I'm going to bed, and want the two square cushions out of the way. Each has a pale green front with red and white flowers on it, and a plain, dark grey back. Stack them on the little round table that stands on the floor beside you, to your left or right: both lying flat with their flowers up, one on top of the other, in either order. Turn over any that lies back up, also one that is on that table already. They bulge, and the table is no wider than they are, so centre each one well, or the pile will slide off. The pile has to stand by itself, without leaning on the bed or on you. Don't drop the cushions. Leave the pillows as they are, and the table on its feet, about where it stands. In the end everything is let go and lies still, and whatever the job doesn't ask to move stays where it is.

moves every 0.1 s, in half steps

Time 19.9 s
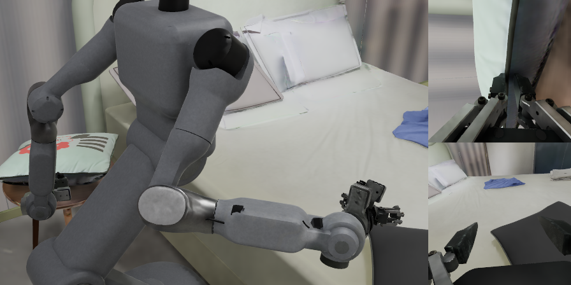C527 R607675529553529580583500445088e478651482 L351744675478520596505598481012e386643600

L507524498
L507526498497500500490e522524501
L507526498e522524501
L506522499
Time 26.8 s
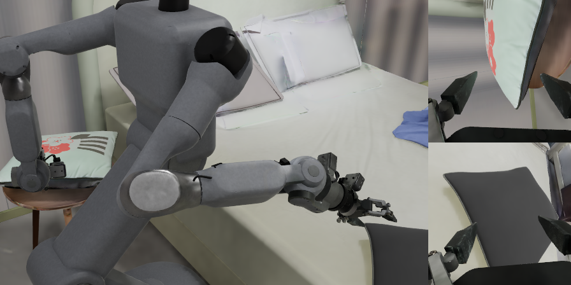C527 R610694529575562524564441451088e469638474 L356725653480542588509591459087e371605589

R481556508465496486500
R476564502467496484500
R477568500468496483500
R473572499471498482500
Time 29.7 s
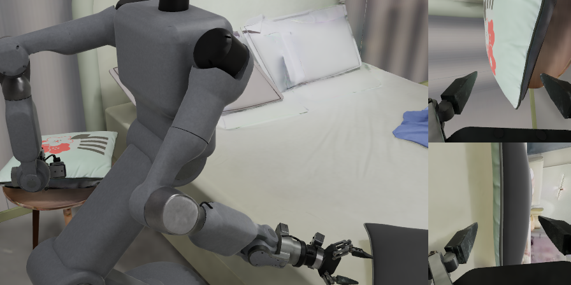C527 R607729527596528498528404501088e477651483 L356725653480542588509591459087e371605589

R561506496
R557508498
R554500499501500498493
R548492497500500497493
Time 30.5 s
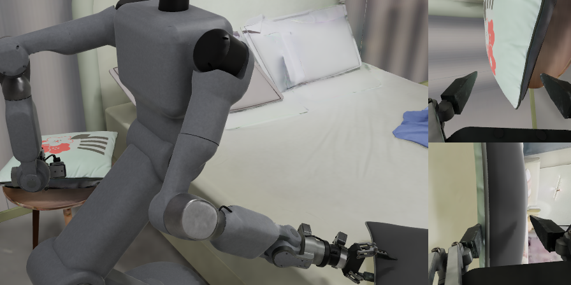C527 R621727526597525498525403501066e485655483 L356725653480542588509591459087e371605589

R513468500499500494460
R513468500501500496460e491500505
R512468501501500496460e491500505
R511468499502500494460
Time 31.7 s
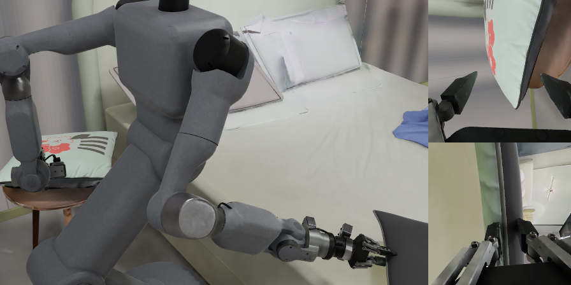C527 R624719526598520498520402501023e485655483 L356725653480542588509591459087e371605589

hold
R503484500
R503472500
R507440500
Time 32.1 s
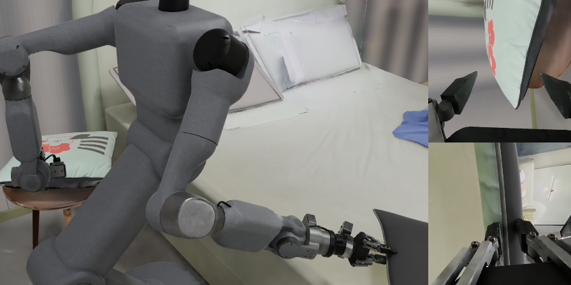C527 R624716526598522498522402501023e484653481 L356725653480542588509591459087e371605589

R510414500500500500490
R516386502500500500490e479474479
R518372503500498500490e475476486
R516366502
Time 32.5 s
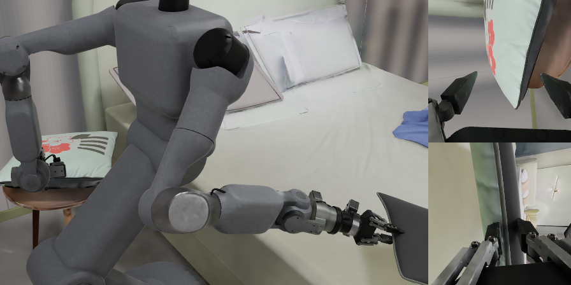C527 R626699526597526498526403502023e481649478 L356725653480542588509591459087e371605589

R516368499501500498490
R515388504e486492499
R514402505e479506517
R508440499
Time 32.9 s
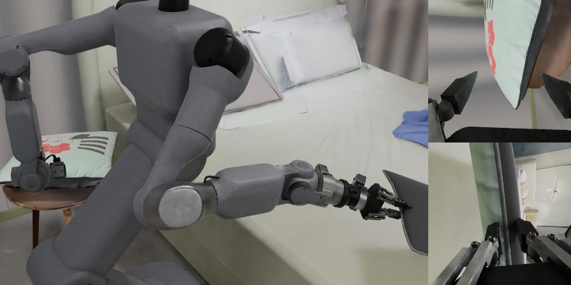C527 R627682526596527499527404502023e478646476 L356725653480542588509591459087e371605589

R507468498
R503486502
R503488502
R503488502
R503488502
R503490502
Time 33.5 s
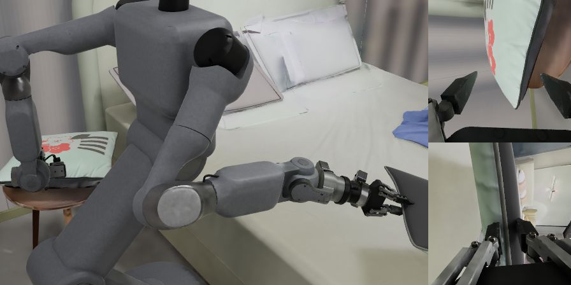C527 R628680526597526499526403501023e478647477 L356725653480542588509591459087e371605589

R503492500
R503494500
hold
hold
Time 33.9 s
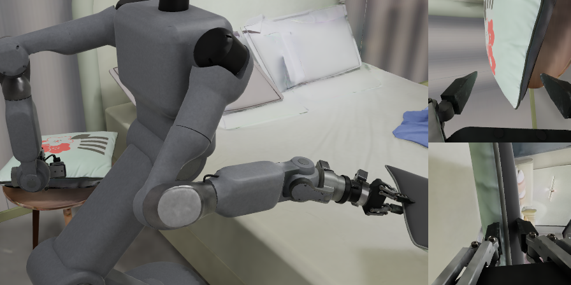C527 R628679526597525498525403501023e478647477 L356725653480542588509591459087e371605589

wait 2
R495500506499498502490
R490500513500494503490
R476502527500486503490e476490504
R468506538499482504490e470482500
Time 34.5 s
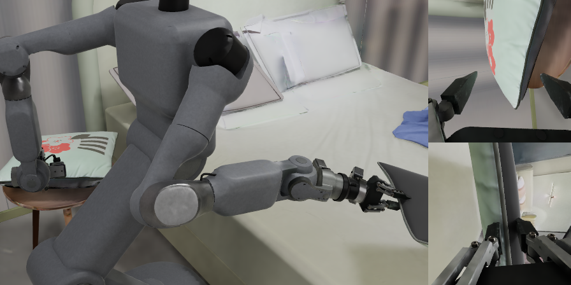C527 R626678531597526505525403503023e476645476 L356725653480542588509591459087e371605589

R457508545501480506490
R453508555500474507490
R451508561500472507490
R452508559499474504490
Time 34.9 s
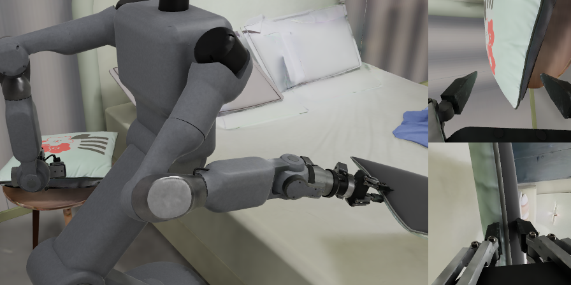C527 R617678541593529521527404508023e473638472 L356725653480542588509591459087e371605589

R451508561500474503490
R451510561500474503490
R451510561500474503490
R451510563500476503490
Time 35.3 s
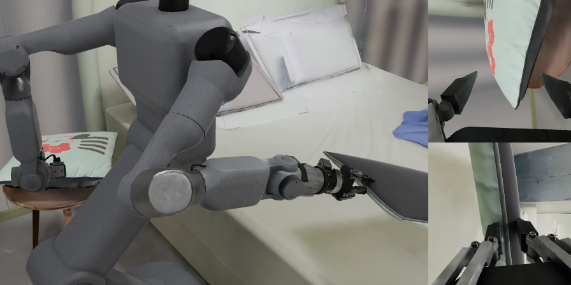C527 R608679553588529538526404513023e474633468 L356725653480542588509591459087e371605589

R454510563499476502490
R453510565502476501490e519482479
R453508565502476501490
R452510562502476501490
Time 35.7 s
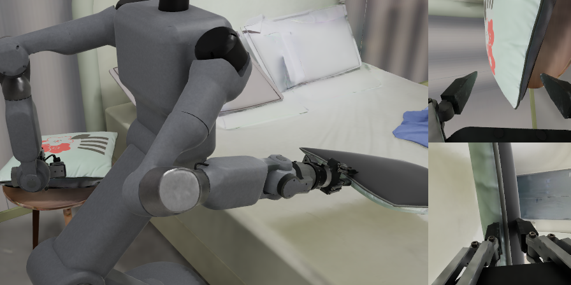C527 R600679565581528552522404517023e477630464 L356725653480542588509591459087e371605589

R454508563502476501490
R453508565503476500490
R454510563503478500490
R457508563503478500490
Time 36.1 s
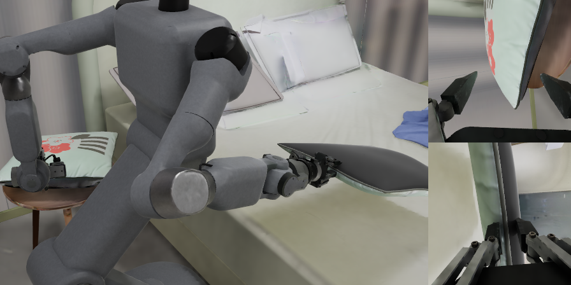C527 R591679578572526565517403519023e482630462 L356725653480542588509591459087e371605589

R457508563502478501490
R457506563503478500490
R457508563502478501490
R457508565502478504490
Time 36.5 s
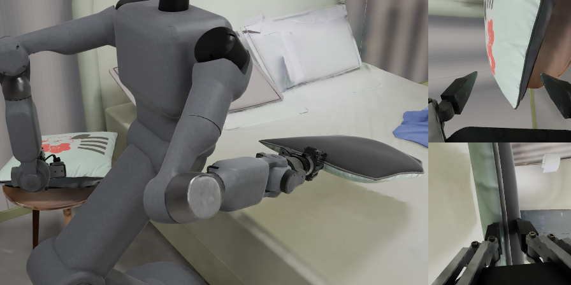C527 R583680590561524575513403521023e488633462 L356725653480542588509591459087e371605589

R458506564500478503490
R460506565500478503490
R459510567498478503490
R460508565498478503490
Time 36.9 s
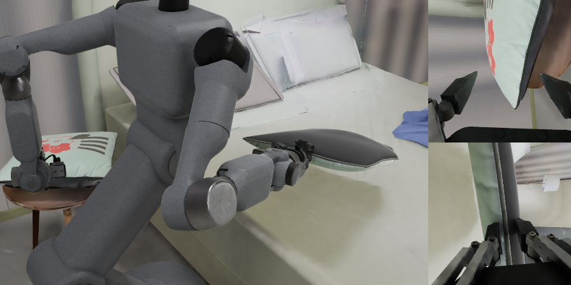C527 R575680603548526584510403524023e496637463 L356725653480542588509591459087e371605589

R462508566496478505490
R460510568494476505490
R460510568494476505490
R464514566496478505490
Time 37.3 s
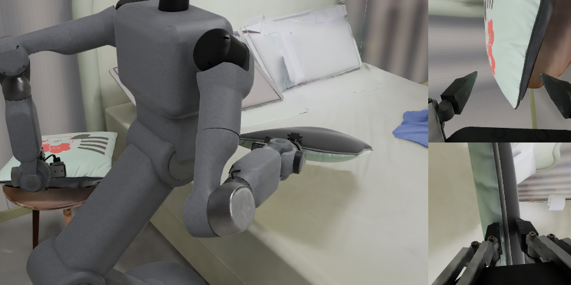C527 R568682615534530589508405530023e505644467 L356725653480542588509591459087e371605589

R469522567495478504490
R472524556494482505490
R484540543502490504490
R492560534509494502490
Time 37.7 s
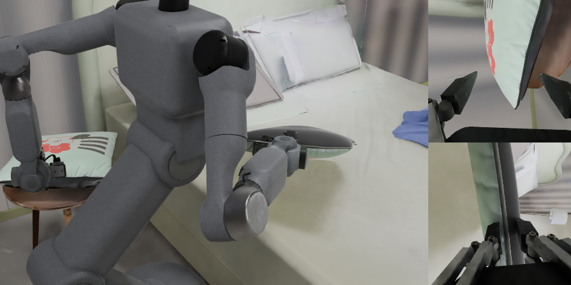C527 R565687625524531592504405530023e512651473 L356725653480542588509591459087e371605589

R492572524506496502490
R493576520505498504490
R496574522509500502490
R497580520510500503490
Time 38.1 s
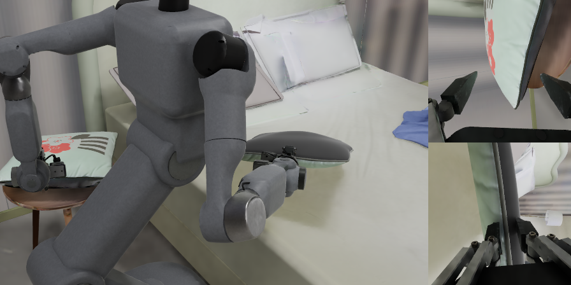C527 R565699629524525594502403525023e512656479 L356725653480542588509591459087e371605589

R495584516509500505490
R497586513509500502490
R496582512507500500490
R494576505
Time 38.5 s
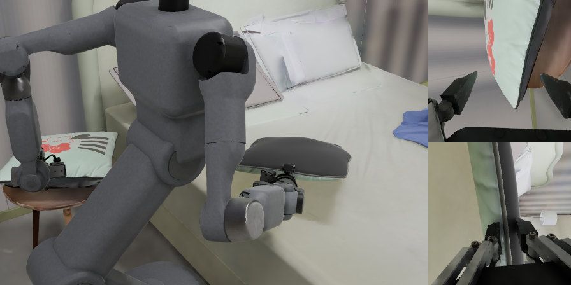C527 R565713631524518596501402518023e512661485 L356725653480542588509591459087e371605589

R493566500502500504490
R492562494
R489556494
R488548496498500503490
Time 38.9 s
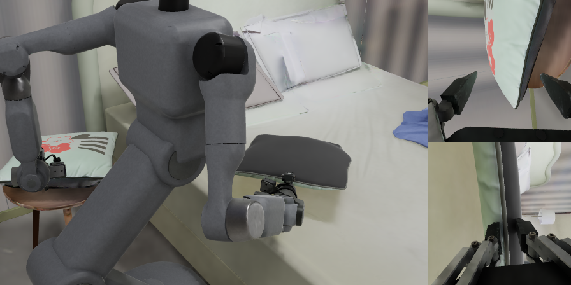C527 R566720631524515596501401515023e512663489 L356725653480542588509591459087e371605589

R486546495
R488544493496500505490
R488540493495500504490
R486538495495498504490
